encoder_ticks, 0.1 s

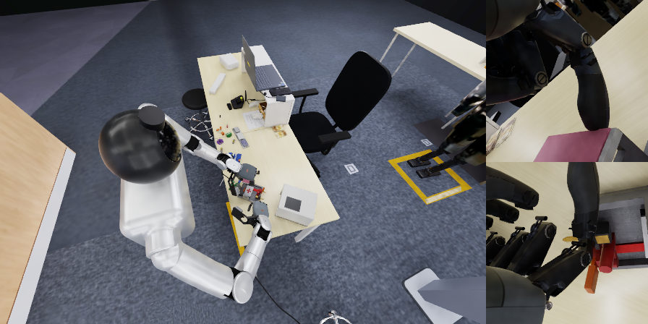R joints -42 -34 67 -82 30 26 -29, 322 -159 71, -31 13 -94, 39 92 0, 33, tips 22 90 50, 6 149 132, -22 87 78, -43 102 82, -63 120 75. L joints -30 -2 -53 -80 -67 -45 18, 378 29 88, 15 21 -97, -81 58 0, 40, tips 20 -58 59, 15 -142 139, -18 -101 59, -38 -117 63, -56 -130 67. Camera 177 -462 1081, 19 52 -83, 94 -34 0
1568,1663,2815,1112,2392,2342,1720,33,22,90,50,6,149,132,-22,87,78,-43,102,82,-63,120,75,1703,2029,1450,1137,1281,1539,2250,40,20,-58,59,15,-142,139,-18,-101,59,-38,-117,63,-56,-130,67

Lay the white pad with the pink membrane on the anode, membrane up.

1568,1663,2815,1112,2392,2342,1720,40,22,90,50,6,149,132,-22,86,78,-43,102,82,-63,120,75,1697,2007,1435,1164,1273,1554,2250,0,20,-58,58,15,-142,139,-18,-101,59,-38,-117,63,-56,-130,67
